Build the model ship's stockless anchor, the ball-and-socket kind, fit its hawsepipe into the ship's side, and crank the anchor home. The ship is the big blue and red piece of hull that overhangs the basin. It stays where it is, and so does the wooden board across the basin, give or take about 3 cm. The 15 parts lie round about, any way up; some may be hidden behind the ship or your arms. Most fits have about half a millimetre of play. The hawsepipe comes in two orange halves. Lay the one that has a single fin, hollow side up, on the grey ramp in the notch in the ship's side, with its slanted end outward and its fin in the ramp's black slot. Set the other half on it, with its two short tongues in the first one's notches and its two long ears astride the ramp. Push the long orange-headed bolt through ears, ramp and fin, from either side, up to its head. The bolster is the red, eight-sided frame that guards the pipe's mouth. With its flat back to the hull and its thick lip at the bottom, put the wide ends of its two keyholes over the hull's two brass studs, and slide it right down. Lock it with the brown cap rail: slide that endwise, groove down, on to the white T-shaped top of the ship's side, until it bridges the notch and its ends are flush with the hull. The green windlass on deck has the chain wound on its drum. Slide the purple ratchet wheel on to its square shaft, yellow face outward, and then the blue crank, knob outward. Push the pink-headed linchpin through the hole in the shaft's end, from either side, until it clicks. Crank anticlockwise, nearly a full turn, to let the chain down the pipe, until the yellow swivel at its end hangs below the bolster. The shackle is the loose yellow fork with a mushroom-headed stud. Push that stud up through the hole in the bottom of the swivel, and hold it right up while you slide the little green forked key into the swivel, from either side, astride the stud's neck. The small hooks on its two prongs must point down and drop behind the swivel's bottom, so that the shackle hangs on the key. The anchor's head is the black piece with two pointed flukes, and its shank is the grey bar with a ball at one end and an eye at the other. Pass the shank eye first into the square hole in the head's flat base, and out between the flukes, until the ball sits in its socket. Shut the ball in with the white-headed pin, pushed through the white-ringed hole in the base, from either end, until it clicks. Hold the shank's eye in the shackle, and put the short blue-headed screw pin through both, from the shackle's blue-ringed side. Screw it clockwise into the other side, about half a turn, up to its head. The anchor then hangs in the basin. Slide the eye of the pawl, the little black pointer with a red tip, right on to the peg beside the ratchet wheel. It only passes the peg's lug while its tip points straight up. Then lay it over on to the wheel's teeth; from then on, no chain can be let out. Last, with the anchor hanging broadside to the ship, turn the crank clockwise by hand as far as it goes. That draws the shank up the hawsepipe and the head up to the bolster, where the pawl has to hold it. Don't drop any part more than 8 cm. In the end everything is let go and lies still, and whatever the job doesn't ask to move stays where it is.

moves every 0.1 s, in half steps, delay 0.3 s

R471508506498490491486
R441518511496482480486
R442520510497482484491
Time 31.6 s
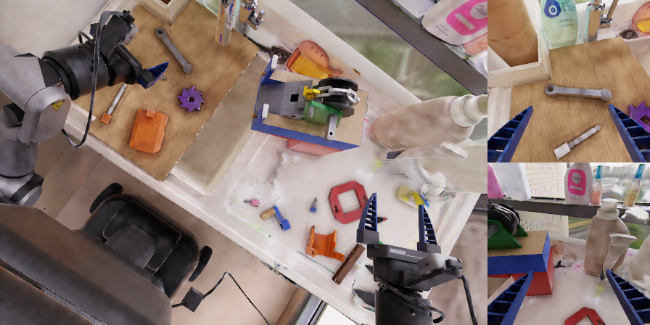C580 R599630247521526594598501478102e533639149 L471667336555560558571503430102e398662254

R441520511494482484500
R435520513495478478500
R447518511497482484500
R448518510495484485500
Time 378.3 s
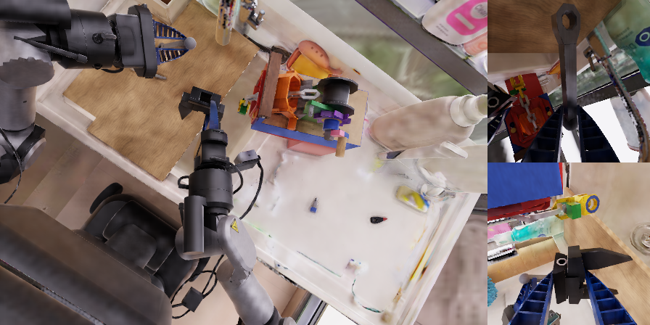C580 R504661299501537593481591464042e534648174 L493643328580551531489462592018e403654278

R495506507505500496490 L513456478491492484490
L513454476485488479490
R498494501 L515460477489492483490
R498494501 L514470480487494482490e492500499
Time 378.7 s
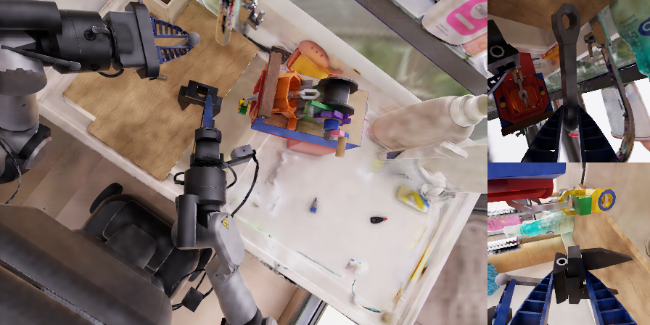C580 R503662303503525597489596475042e526652172 L496633324583545533477473594018e406654278

R498494501 L516476479485494479490e480504496
R498494501 L512486480489496483490
R498494501 L513492484487498482490
R498494501 L515496487483498480490e479510478
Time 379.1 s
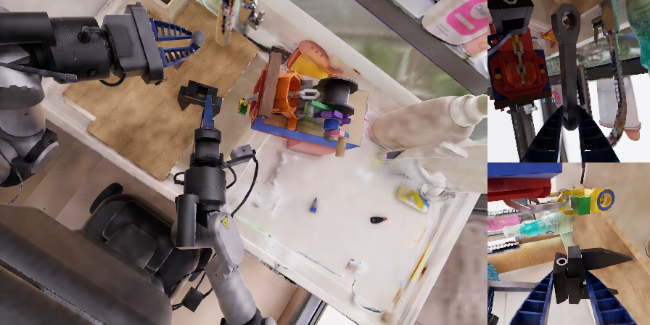C580 R503662303503525597489596475042e526652172 L499626320587536534468488594018e408655276

R498496501 L512502490483498483490e470506486
L505506493492500491490
L505506496492500491490
L507506496490498488490e477502491
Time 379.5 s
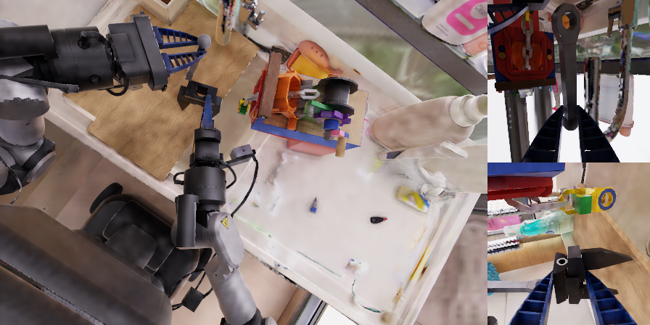C580 R503662304503525597489596475042e526652172 L502623317590527533465503594018e406657272

L509506495488498486490e469502492
L509512495490500488490
L507508496491500492490
L503506497
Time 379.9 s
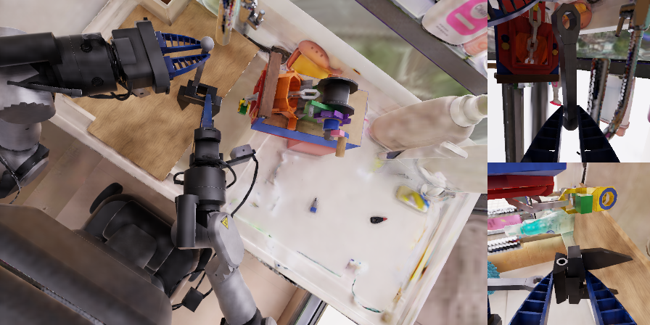C580 R503662304503525597489596476042e526652172 L503624316592522532465512593018e402658270

Le487496509
Le487496509
hold
hold
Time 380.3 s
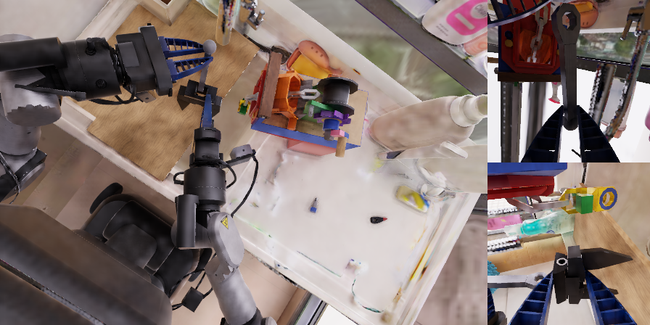C580 R503662304503525597489596476042e526652172 L505625315593519531466518592018e401659268

hold
L500506503
L500510503
L500514503
L500510503e480494507
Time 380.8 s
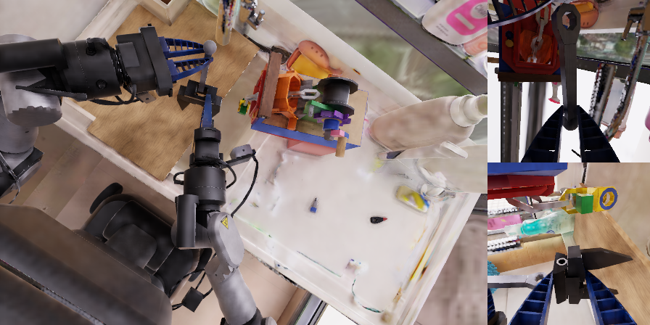C580 R503662304503525597489596476042e526652172 L505625315593519531466518592018e399658269

L500510500e477494507
L499512498
L497512497
L499508498
